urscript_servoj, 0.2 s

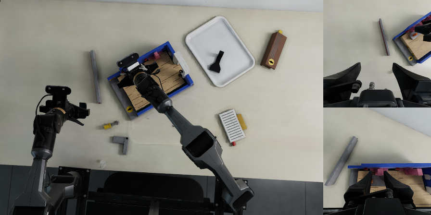R joints 44 137 -114 -7 40 15, 441 104 79, 46 32 -83, 56 -83 0, 34. L joints 3 73 -46 -4 46 5, 277 306 157, 40 -1 -92, -1 -100 1, 88. Camera 127 -26 1315, 14 1 -99, 7 -100 0
servoj([0.7740, 2.3990, -1.9979, -0.1177, 0.7013, 0.2575]) # right
rq_move(169) # right
servoj([0.0519, 1.2785, -0.7980, -0.0672, 0.8082, 0.0924]) # left
rq_move(30) # left

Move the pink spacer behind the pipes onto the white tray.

servoj([0.7652, 2.4194, -1.9990, -0.1184, 0.6855, 0.2544]) # right
rq_move(168) # right
